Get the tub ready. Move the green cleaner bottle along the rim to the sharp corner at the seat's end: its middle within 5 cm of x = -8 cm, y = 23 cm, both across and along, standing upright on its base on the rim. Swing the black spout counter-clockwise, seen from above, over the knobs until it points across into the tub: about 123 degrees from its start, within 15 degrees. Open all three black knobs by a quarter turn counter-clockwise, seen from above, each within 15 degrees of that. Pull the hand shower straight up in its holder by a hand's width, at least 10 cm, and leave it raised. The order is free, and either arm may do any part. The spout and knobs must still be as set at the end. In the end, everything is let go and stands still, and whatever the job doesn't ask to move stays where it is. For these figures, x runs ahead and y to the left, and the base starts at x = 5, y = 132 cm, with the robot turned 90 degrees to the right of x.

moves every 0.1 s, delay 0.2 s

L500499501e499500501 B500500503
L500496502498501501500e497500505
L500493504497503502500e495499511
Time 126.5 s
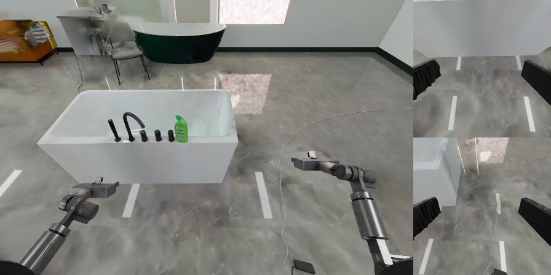C544 R624705413498567574600502501096e630669277 L368726392501570571600502498096e363672257 E500545

L501488506496505502500e493499515
L503485505494506502500e491498520
L505481505493508503500e488496523
L506478503492510504500e486495526
L507476500492512505500e486494528
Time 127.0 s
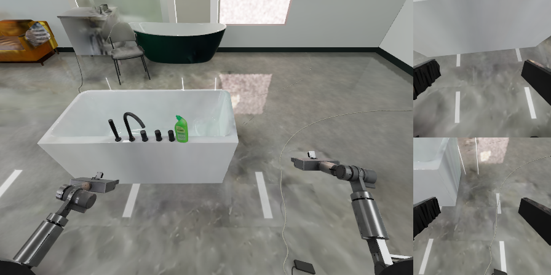C544 R624705413498567574600502501096e630669277 L370720393504578563599505487096e359670265 E500545

L509474495491515505500e485492529
L509472490490517505500e483490531
L508470486489519506500e483488531
L506470481489521507500e483487531
L502469477490522507500e482486528
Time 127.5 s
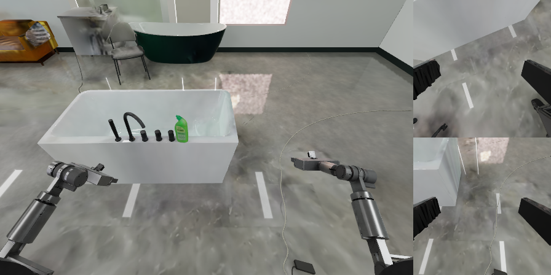C544 R624705413498567574600502501096e630669277 L375706388512590542589509455096e351666280 E500545

L498469473490522508500e482485526
L494471471490522508500e484485524
L490473470490522508500e485485522
L487474471490521508500e486485520
L485476474492518508500e487486517
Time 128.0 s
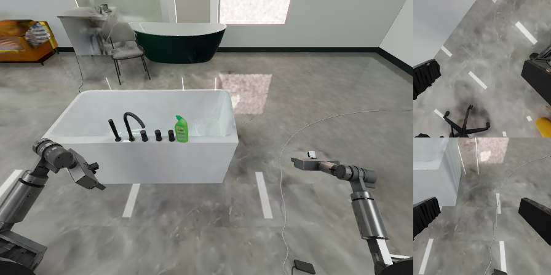C544 R624705413498567574600502501096e630669277 L374691371511598516560507420096e342658294 E500545

L486479478493515507500e489488513
L487483481494513506500e491490511
L490488487496509504500e493493507
L494493493498505502500e496496504
L497497498e499499501
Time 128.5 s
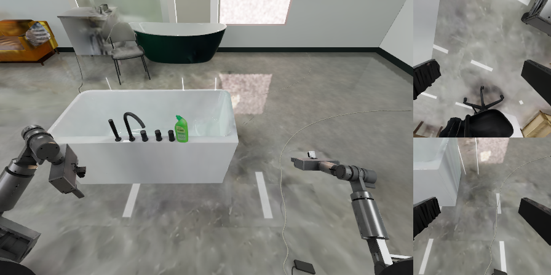C544 R624705413498567574600502501096e630669277 L367681358501600501535500406096e337652301 E500545

hold
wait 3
B505501500
B510502500
B514503500
B518504500
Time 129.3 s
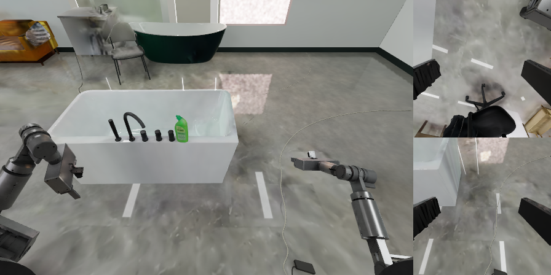C544 R624705413498567574600502501096e630669278 L366680358500600500533500406096e336652302 E500545

B520505500
B520505500
B521505500
B521505500
B521505500
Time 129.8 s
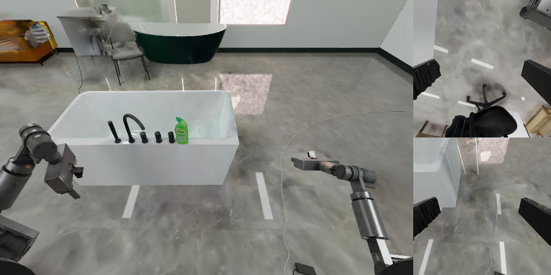C545 R627706416498567574600502501096e634670280 L369681360500600500533500406096e339653303 E500545

B521506500
B521506500
B520506500
B520506500
B520505500
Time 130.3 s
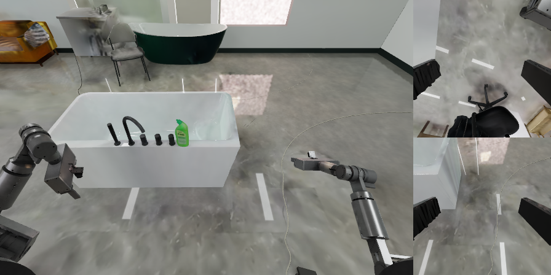C545 R626706414497567574600502501096e633670278 L368681358500600500534500406096e338652301 E500545

B521505500
B521505500
B521505500
B521506500
B521506500
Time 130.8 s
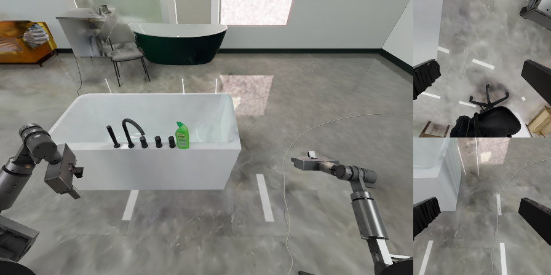C545 R622706420497567574600502501096e629670284 L364680363500600500534500406096e334652306 E500545

B521506500
B521505500
B521505500
B521505500
B520505500
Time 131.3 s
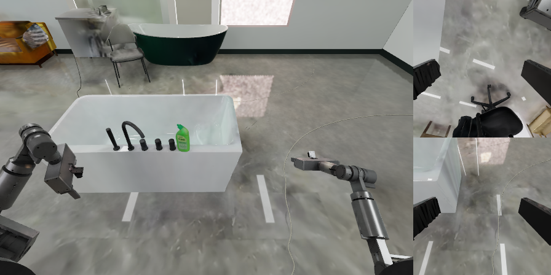C544 R626703415498567574600502500096e631667279 L367678361500600500533500406096e337650305 E500545

B520506500
B520506500
B521506500
B521506500
B521505500
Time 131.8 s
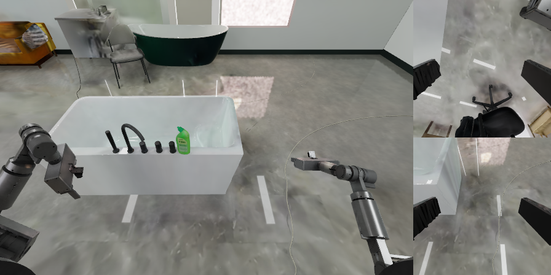C545 R625704415498567574600502500096e631668279 L366679361500600500533500406096e336651305 E500545

B521505500
B521505500
B521505500
B521505500
B521506500
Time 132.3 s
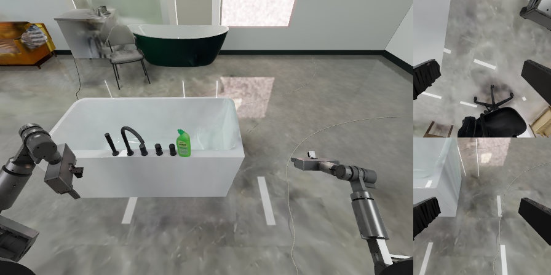C544 R627708415497567574600502501096e634672279 L369683358500600500534500406096e339655302 E500545

B520506500
B520506500
B520506500
B521505500
B521505500
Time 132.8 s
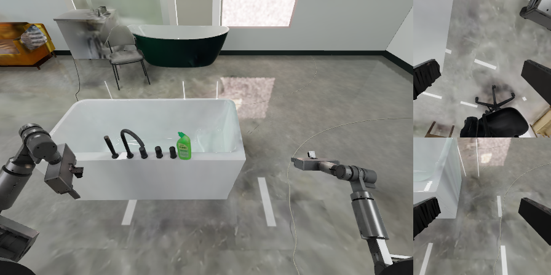C545 R628707414498567574600502501096e634671278 L369682359500600500533500406096e339654302 E500545

B521505500
B521505500
B521505500
B521506500
B521506500
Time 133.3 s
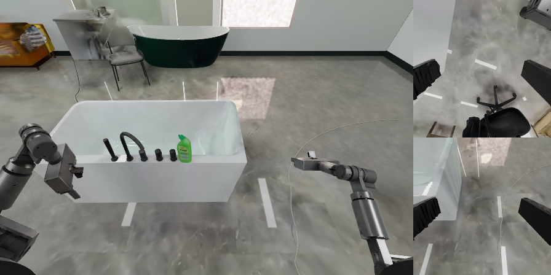C545 R624705416497567574600502501096e631669280 L366680359500600500534500406096e336652302 E500545

B521506500
B521506500
B520505500
B520505500
B520505500
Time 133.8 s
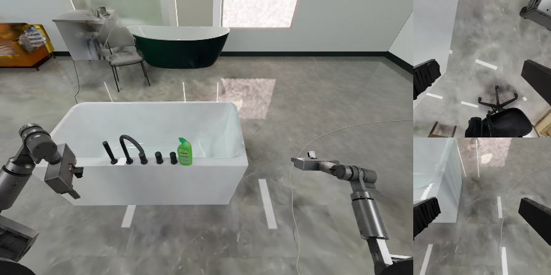C545 R626702418497567574600502502096e634666282 L368677361500600500534500406096e339648304 E500545

B520505500
B521506500
B521506500
B521506500
B521505500
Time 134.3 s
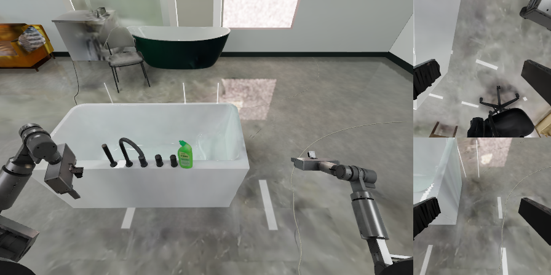C544 R622707417498567574600502500096e628671280 L364682362500600500533500406096e333654306 E500545

B521505500
B521505500
B521505500
B521506500
B521506500
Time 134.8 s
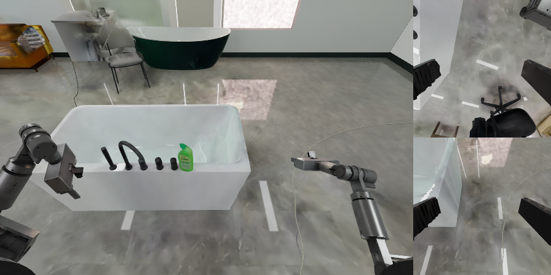C544 R629704416498567574600502501096e636668280 L371678361500600500533500406096e341650305 E500545

B520506500
B520505500
B520505500
B521505500
B521505500
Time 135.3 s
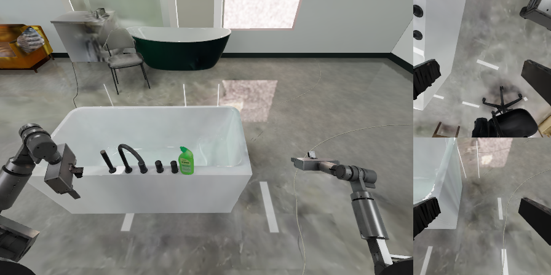C544 R626704416498567574600502501096e633668280 L368679359500600500533500406096e338651303 E500545

B521506500
B521506500
B521506500
B521506500
B521505500
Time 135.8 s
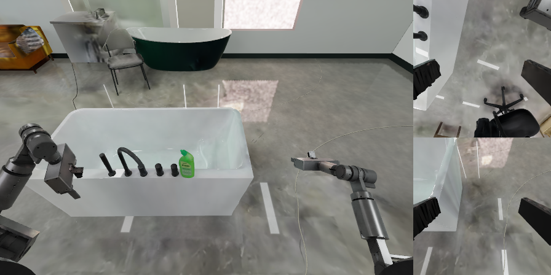C545 R626705416498567574600502501096e632669280 L368680361500600500533500406096e338652304 E500545

B521505500
B521505500
B520505500
B520506500
B520506500
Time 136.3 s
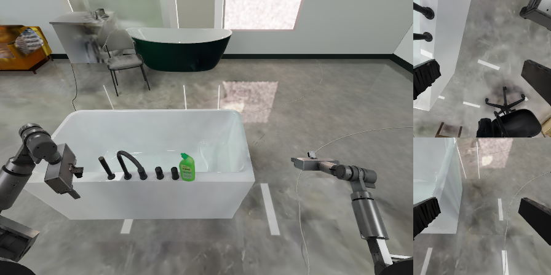C544 R625703416498567574600502500096e631667280 L366678361500600500533500406096e336650305 E500545

B521506500
B521505500
B521505500
B521505500
B521505500
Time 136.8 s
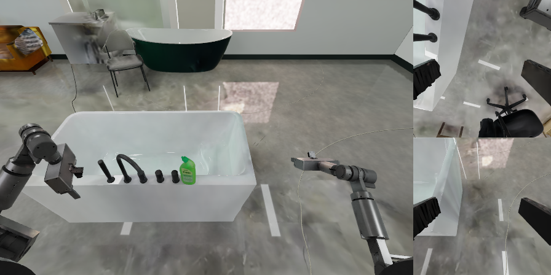C544 R622702421498567574600502501096e628666285 L364677366500600500533500406096e334649310 E500545

B521506500
B521506500
B521506500
B520506500
B520505500
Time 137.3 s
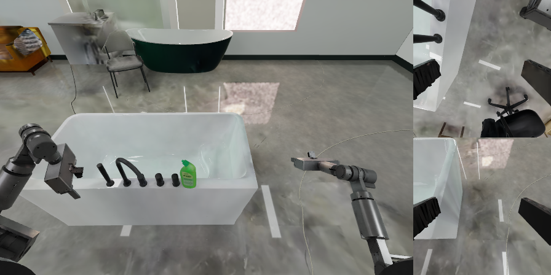C545 R623706413497567574600502501096e630670276 L365681356500600500534500406096e336652299 E500545

B520505500
B521505500
B521505500
B521505500
B521506500
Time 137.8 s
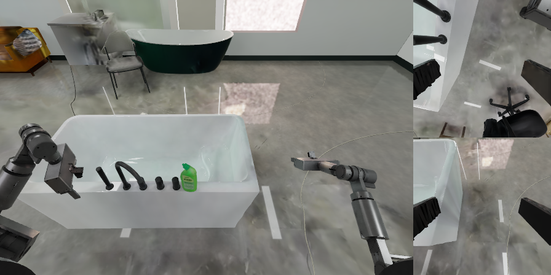C544 R626703418498567574600502500096e632667282 L367678364500600500533500406096e337649308 E500545

B521506500
B521506500
B521506500
B521505500
B520505500
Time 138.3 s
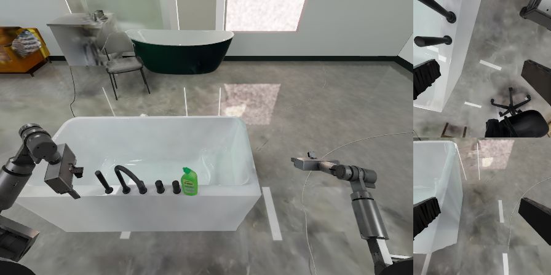C545 R625703414497567574600502501096e632667278 L367678357500600500534500406096e337650300 E500545

B520505500
B520505500
B521506500
B521506500
B521506500
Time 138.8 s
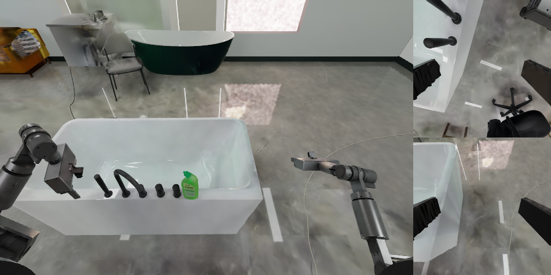C545 R630705415497567574600502501096e636669279 L371680359500600500534500406096e342651302 E500545

B521505500
B521505500
B521505500
B521505500
B521506500
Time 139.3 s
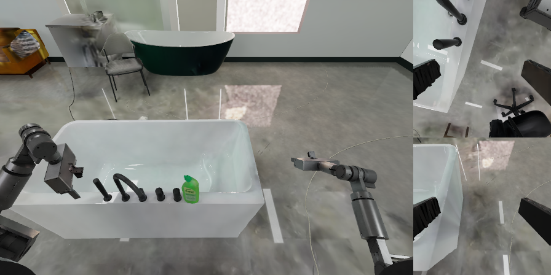C545 R625707418497567574600502502096e633671282 L367682359500600500535500406096e338653303 E500545

B520506500
B520506500
B520506500
B521505500
B521505500
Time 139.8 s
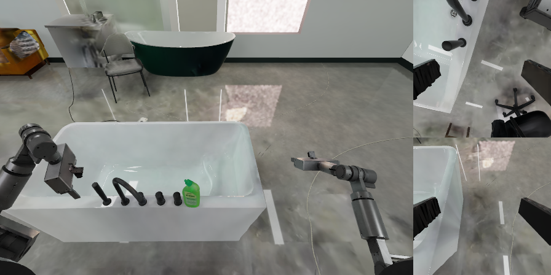C544 R627701419497567574600502502096e635665283 L369676361500600500534500406096e340648305 E500545

B521505500
B521505500
B521506500
B521506500
B521506500
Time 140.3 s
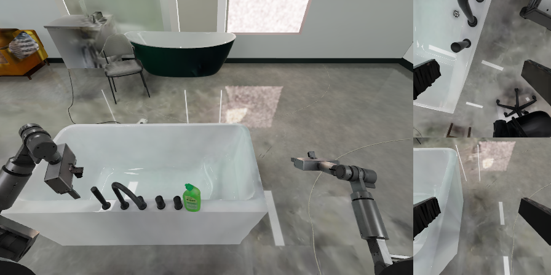C545 R626704418498567574600502501096e633668281 L368678361500600500533500406096e338650305 E500545

B521505500
B520505500
B520505500
B520505500
B516505500
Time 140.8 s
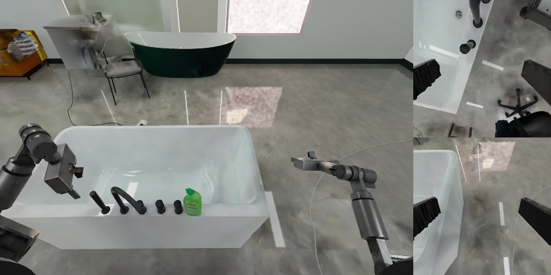C545 R627704418497567574600502501096e634668281 L369679361500600500534500406096e339651304 E500545

B511504500
B507503500
hold
hold
hold
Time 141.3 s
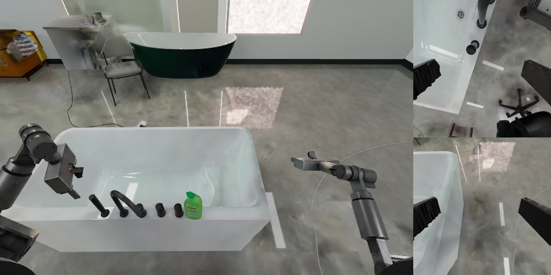C545 R628705414498567574600502500096e633669278 L369680360500600500533500406096e339652304 E500545

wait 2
L501506502e500501499
L503520507499499499500e500503495
L504538511499499498500e500505490
L502552512e499507485
L498562509499499500500e499508484
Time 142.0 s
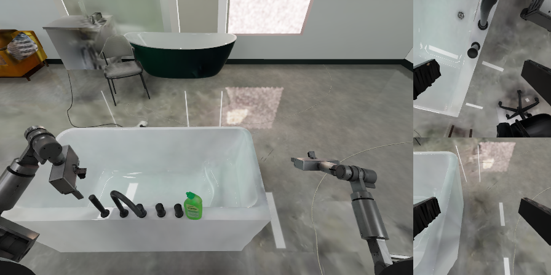C545 R628705414498567574600502500096e633669278 L371689363502600500534500406096e339653301 E500545

L493565506e499508483
L489560502499500502500e499506485
L489548499e499505487
L492529498500501501500e499503491
L497510498e499501496
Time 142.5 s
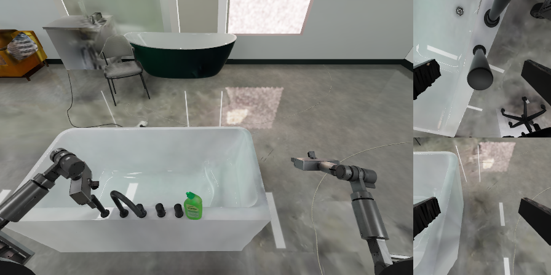C545 R628705414498567574600502500096e633669278 L367721367501600500534499406096e338656294 E500545

L499502499
hold
hold
hold
L500500500500500500472
L500500500500500500472
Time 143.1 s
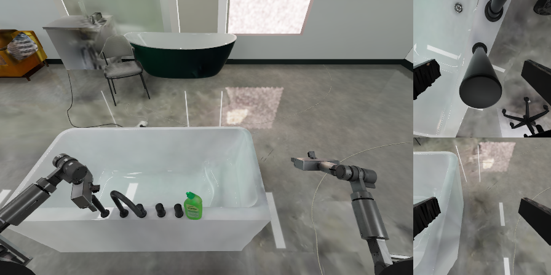C545 R628705414498567574600502500096e633669278 L366723367500600500534500406096e338657292 E500545

L500500500500500500460
L500500500500500500460
L500500500500500500475
L500500500500500500486
L500500500500500500492
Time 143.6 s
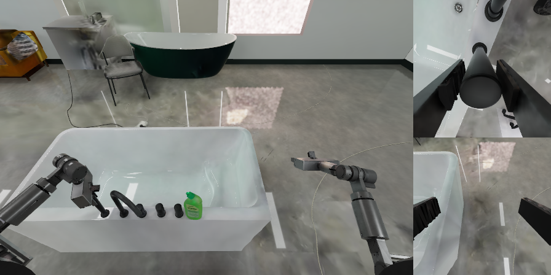C545 R628705414498567574600502500096e633669278 L366723367500600500534500406030e338657292 E500545

L500500500500500500492
L500500500500500500492
L500494500
L500488500
L500487500
L500487500
L500487501
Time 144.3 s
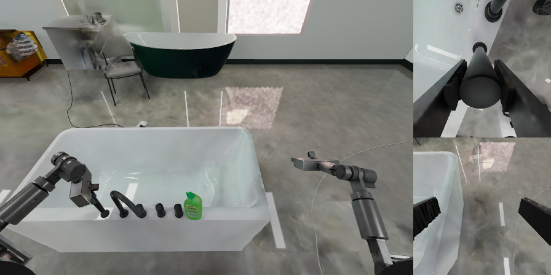C545 R628705414498567574600502500096e633669278 L366719367500600500534500406030e337656293 E500545

L500487501
L500488500
L500487501
L500487501
L500487501
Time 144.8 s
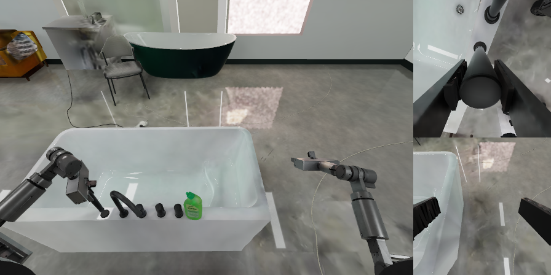C545 R628705414498567574600502500096e633669278 L366712367500600500534500406030e337655295 E500545

L500486501
L500486501
L500486501
L500488501
L500488501
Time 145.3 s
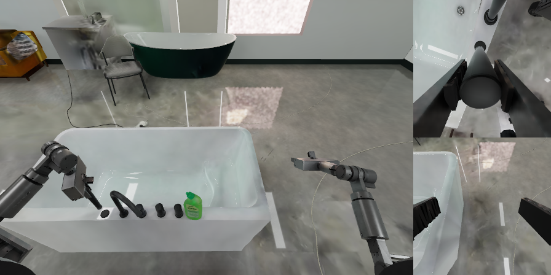C545 R628705414498567574600502500096e633669278 L366706367500600500534500406030e336654297 E500545

L500487500
L500487500
L501486501
L501486501
L500487501
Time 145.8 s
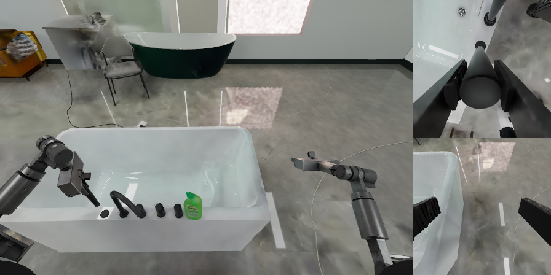C545 R628705414498567574600502500096e633669278 L366698367500600500533500406030e336653299 E500545

L500488501
L500493501500499500514
L500499501500499500514
hold
hold
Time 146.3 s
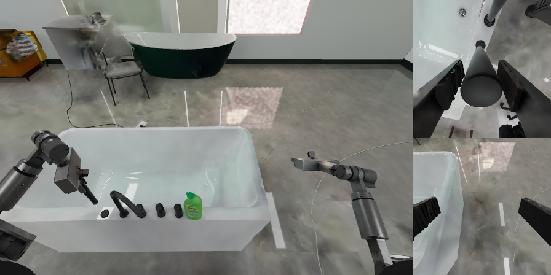C545 R628705414498567574600502500096e633669278 L366693367500600500534500406043e337652301 E500545

hold
hold
L500494500500500500529
L500488500500500500529
L501486501501500500506
L500486500
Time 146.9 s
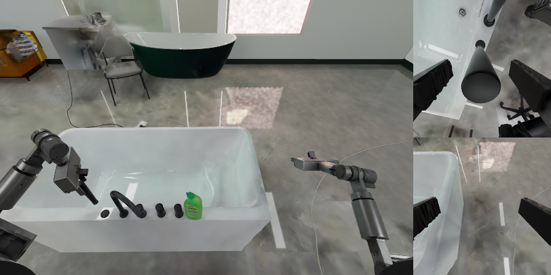C545 R628705414498567574600502500096e633669278 L366691367500600499534499406072e337651302 E500545

L500492500
L500492501500500500514
L500487501500500500514
L501486501
L500487501
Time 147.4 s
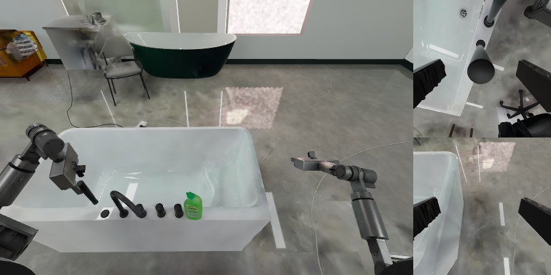C545 R628705414498567574600502500096e633669278 L366684367500600500534500406086e337650305 E500545

L500489501
L500495500
hold
hold
hold
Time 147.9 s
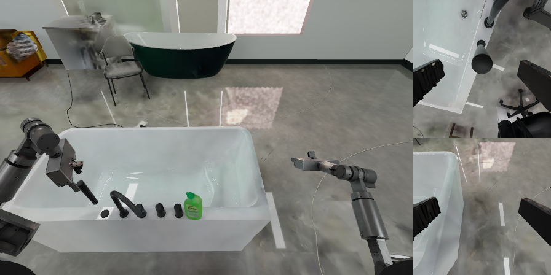C545 R628705414498567574600502500096e633669278 L366680367500600500534500406086e338649307 E500545

L505502500500504500500e502500501
L519509500500513500500e506502502
L536517499500524501500e511503503
L548523495499533501500e516505503
L554526491499537500500e518506503
L556527488500537500500e518506501
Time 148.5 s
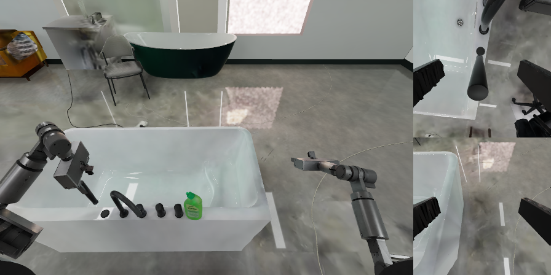C545 R628705414498567574600502500096e633669278 L380687366499600500499500400086e342650308 E500545

L551525485500534500500e517505501
L540519485499527500500e513504501
L523511490499516500500e508503500
L508504497500505500500e503501499
hold
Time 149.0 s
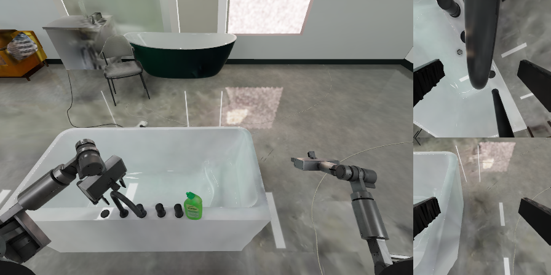C545 R628705414498567574600502500096e633669278 L404698359500600500447500415086e350652309 E500545

hold
hold
hold
L500500500500500500460
L500500500500500500460
L500500500500500500460
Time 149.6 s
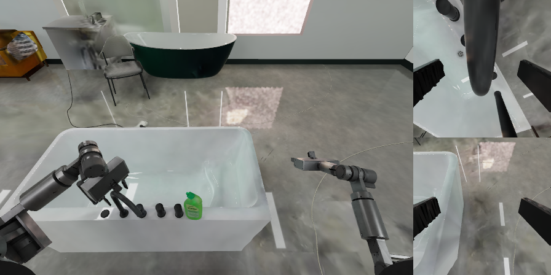C545 R628705414498567574600502500096e633669278 L404698359500600500447500415074e350653309 E500545

L500500500500500500465
L500500500500500500485
L500500500500500500492
L500500500500500500492
L500500500500500500492
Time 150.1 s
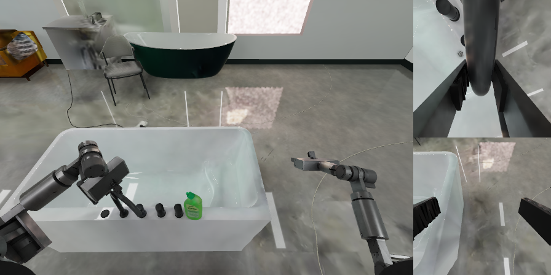C545 R628705414498567574600502500096e633669278 L404698359500600500447500415023e351653309 E500545

L502501504500492500490
L504501508500484499490
L504500510500482499490
L503500510500482500490
L503500510500482500490
L502500510500482500490
L501500510500482500490
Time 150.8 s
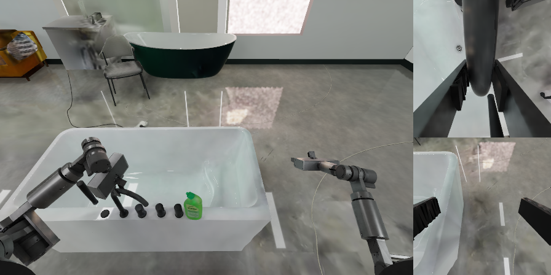C545 R628705414498567574600502500096e633669278 L406698364501600500474500403023e356654310 E500545

L501500510500482500490
L500500511500482500490
L499500511500481500490
L498500510500482500490
L498500510500482500490
